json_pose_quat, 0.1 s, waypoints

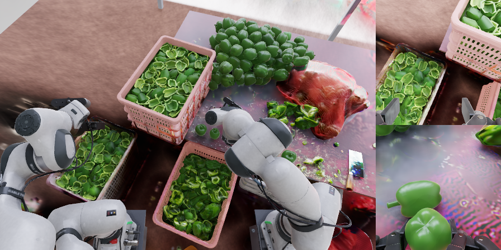R 625 -226 20, 49 -47 -73, -70 -72 0, 56. L 346 441 390, 45 -2 -89, 2 -100 3, 89. Camera -82 37 1186, 48 1 -88, 0 -100 -1
{"right": {"position": [0.625, -0.226, 0.020], "rotation": [0.136, 0.862, -0.351, 0.339], "gripper": 0.056}, "left": {"position": [0.346, 0.441, 0.390], "rotation": [0.011, 0.973, 0.010, 0.230], "gripper": 0.089}}

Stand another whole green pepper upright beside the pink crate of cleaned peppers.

{"right": {"rotation": [0.138, 0.862, -0.350, 0.339], "gripper": 0.017}}
